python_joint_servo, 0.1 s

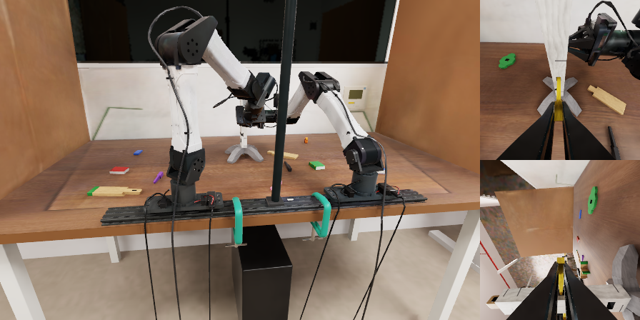R joints 13 144 98 40 -78 88, 509 30 155, -1 100 -1, -6 -1 -100, 9. L joints -47 90 54 -10 -39 -33, 349 34 163, 82 4 -57, 5 -100 1, 11. Camera -597 174 378, 93 -11 -36, -12 -99 0
right.servo_j([0.223, 2.508, 1.714, 0.705, -1.366, 1.531])
right.gripper.move(0.009)
left.servo_j([-0.816, 1.570, 0.941, -0.173, -0.675, -0.576])
left.gripper.move(0.011)

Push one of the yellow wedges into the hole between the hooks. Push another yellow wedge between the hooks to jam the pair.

right.servo_j([0.222, 2.503, 1.702, 0.715, -1.352, 1.540])
right.gripper.move(0.000)
left.gripper.move(0.000)
